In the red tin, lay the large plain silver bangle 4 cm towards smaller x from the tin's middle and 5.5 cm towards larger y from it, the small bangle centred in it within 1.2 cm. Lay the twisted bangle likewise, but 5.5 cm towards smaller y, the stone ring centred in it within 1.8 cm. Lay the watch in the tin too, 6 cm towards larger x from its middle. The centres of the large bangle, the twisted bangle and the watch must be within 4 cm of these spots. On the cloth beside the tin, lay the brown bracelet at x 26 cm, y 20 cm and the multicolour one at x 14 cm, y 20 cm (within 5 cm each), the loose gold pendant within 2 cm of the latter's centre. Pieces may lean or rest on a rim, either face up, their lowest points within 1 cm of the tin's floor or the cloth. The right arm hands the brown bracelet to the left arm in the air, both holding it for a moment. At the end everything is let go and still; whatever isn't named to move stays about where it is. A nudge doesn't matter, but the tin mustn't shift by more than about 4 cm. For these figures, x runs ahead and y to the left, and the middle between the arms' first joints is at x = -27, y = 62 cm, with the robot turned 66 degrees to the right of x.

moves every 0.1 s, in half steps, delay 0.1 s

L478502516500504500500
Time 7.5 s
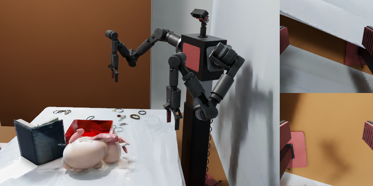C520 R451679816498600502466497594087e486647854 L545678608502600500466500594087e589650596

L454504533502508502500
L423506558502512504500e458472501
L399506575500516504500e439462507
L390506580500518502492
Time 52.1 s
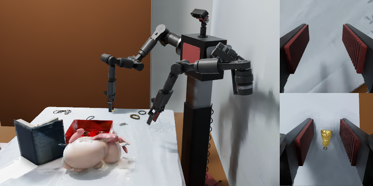C520 R449709739494600501521500598032e498642800 L517679628468591526563500578044e614584563

R500498498500500500480
R500502500500500500494
R500502500500500500494
R500500500500500500494
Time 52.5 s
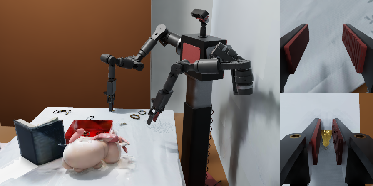C520 R449709739494600501521500598015e498641800 L517679628468591526563500578044e614584563

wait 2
R505474491
R508448481500498500490
R521440436495478509490
R534444399492462517490
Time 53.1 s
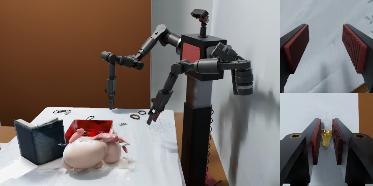C520 R451703736493600501518500598015e498639798 L517679628468591526563500578044e614584563

R544466384490452519490
R544486380490446521490
R543496386489446523490
R543498392489446523490
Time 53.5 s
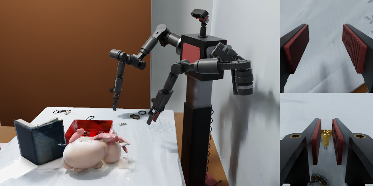C520 R458697712480597490482507598015e502637792 L517679628468591526563500578044e614584563

R540498396489446523490
R540500400489446523490
R542500396489446523490
R542500394490446521490
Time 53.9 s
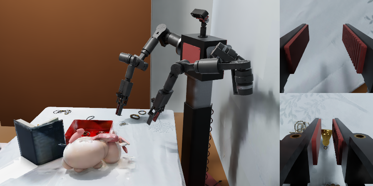C520 R466696690471592472442507581015e506638790 L517679628468591526563500578044e614584563

R545502384490448521490e502482484
R547502375488450521490e505472474
R539514388492462515490
R531524403495478509490
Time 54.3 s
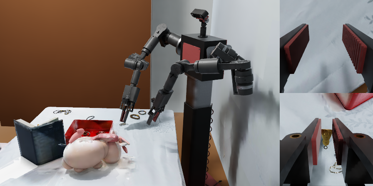C520 R475698666472585454415501553015e508635786 L517679628468591526563500578044e614584563

R520530434498490504490
R511528459
R505520476
R504514484e502470484
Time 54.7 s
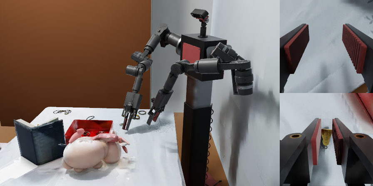C520 R478703653473583451412499547015e514629778 L517679628468591526563500578044e614584563

R501508492500500500515e493476491
R498502500500500500515
R498500500500500500513
hold
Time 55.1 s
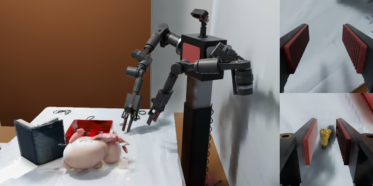C520 R479705651473583451412499547026e514626776 L517679628468591526563500578044e614584563

hold
hold
hold
R506480519
R512460536
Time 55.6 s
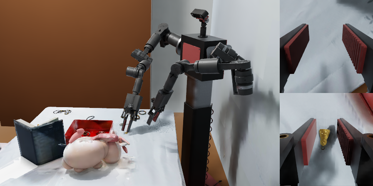C520 R479704652473583451412500547028e513627778 L517679628468591526563500578044e614584563

R518456574
R523468615502502500500
R520484637504504500524
R520494641502502500524
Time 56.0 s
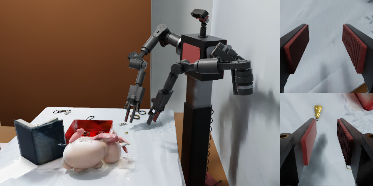C520 R484696669473583452413500549031e504637792 L517679628468591526563500578044e614584563

R520500643502502500516
R522502643504504500500
R522500639
R521500633502502500500
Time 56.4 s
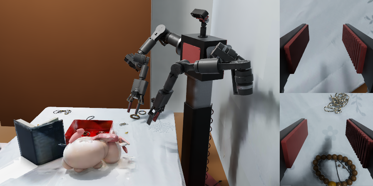C520 R489695698472584454414499551051e496646813 L517679628468591526563500578044e614584563

R515502600
R508502571
R504500537
R501500510e491494507
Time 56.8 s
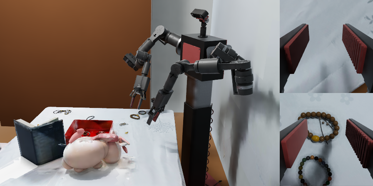C520 R492695717472585455414499551051e492649827 L517679628468591526563500578044e614584563

Re492492499
hold
hold
hold
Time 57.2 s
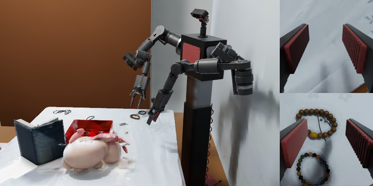C520 R492695718472585455414499552051e492649829 L517679628468591526563500578044e614584563

hold
R489516495500502500479
R479532488500502500479
R476544483500500498487
R474548481
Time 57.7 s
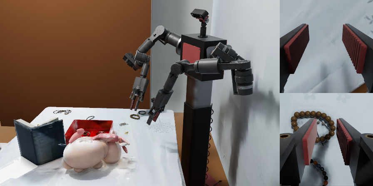C520 R489699716472585455415499552027e492649829 L517679628468591526563500578044e614584563

R482538484e498498498
R489528489e496496496
R493520491
R497514494
